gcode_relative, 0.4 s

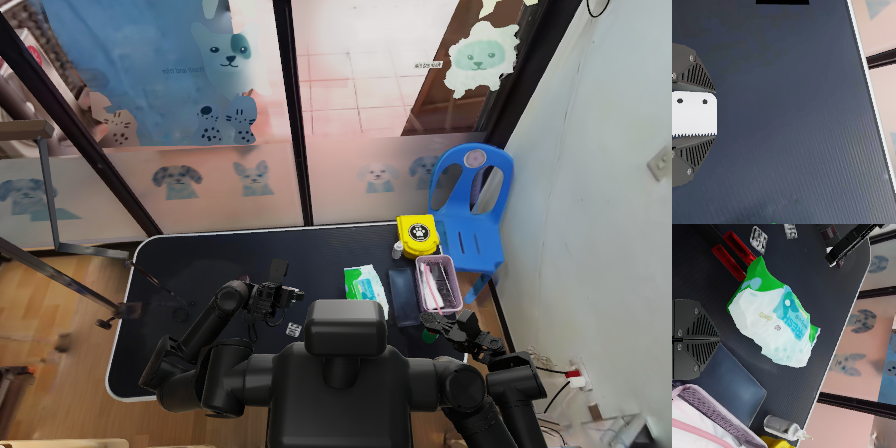R 251 -266 139, 53 61 -59, 75 -67 -1, 0. L 356 165 90, 44 -13 -89, -27 -96 1, 43. Camera -145 6 1310, 54 1 -84, 1 -100 0

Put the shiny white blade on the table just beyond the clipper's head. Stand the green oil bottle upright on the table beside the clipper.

T1 G91 G1 X-9.2 Y-12.5 Z3.0 A-0.1 B0.0 C-1.2 S40.7
T2 G91 G1 X0.0 Y0.1 Z0.2 A0.0 B0.0 C0.0 S0.0
